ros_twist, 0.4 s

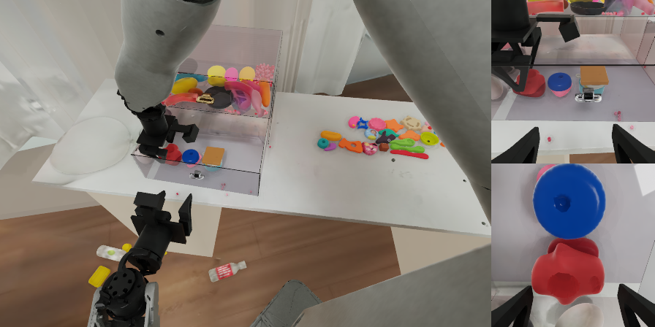R 647 -128 52, 2 1 -100, -59 81 0, 72. L 473 -56 102, 57 -79 -25, -81 -58 0, 61. Base. Head -45 55. Camera 186 4 597, 41 -39 -82, -70 -71 0

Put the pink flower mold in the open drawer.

right_twist: {linear: {x: -0.100, y: -0.095, z: 0.182}, angular: {x: -0.01, y: -0.02, z: -0.02}}
right_gripper: {position: 0.073}
left_twist: {linear: {x: 0.000, y: 0.000, z: 0.000}, angular: {x: 0.00, y: 0.00, z: 0.00}}
left_gripper: {position: 0.063}
cmd_vel: {linear: {x: 0.000, y: 0.000}, angular: {z: 0.002}}
head: {pan: 0.00, tilt: 0.00}
